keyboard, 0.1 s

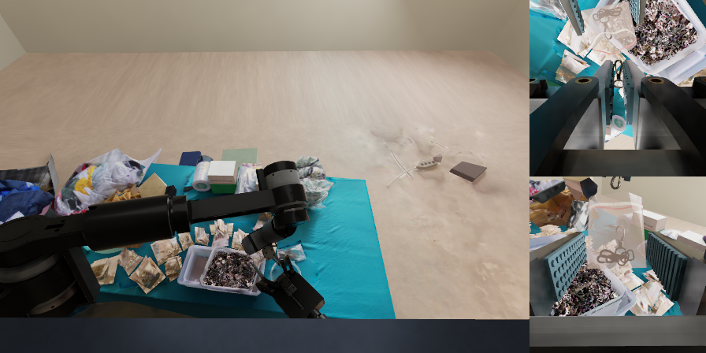R -4 735 314, -60 21 77, 76 -15 64, 52. L -30 672 334, -22 92 33, -84 0 -54, 7. Base. Camera 908, 0 75 66, 100 -1 0

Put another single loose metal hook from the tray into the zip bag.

R> x4 L> d1 x4
